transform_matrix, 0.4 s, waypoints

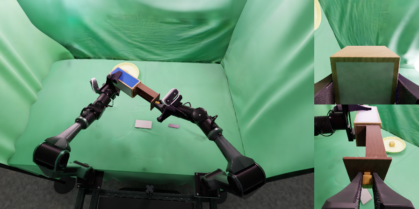R 289 -34 266, 46 77 -45, 83 -55 -9, 16. L 419 165 263, 90 -43 -11, 8 -7 99, 72. Camera -129 -48 1019, 48 2 -88, 7 -100 1
right matrix: 0.314 0.830 0.461 0.289 0.328 -0.551 0.768 -0.034 0.891 -0.090 -0.445 0.266; gripper: 0.016
left matrix: 0.432 0.085 0.898 0.419 0.901 -0.068 -0.427 0.165 0.025 0.994 -0.106 0.263; gripper: 0.072

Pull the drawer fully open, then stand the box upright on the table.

right matrix: 0.314 0.831 0.459 0.287 0.332 -0.549 0.767 -0.039 0.890 -0.088 -0.448 0.268; gripper: 0.045
left matrix: 0.431 0.096 0.897 0.419 0.902 -0.073 -0.425 0.167 0.025 0.993 -0.118 0.263; gripper: 0.032
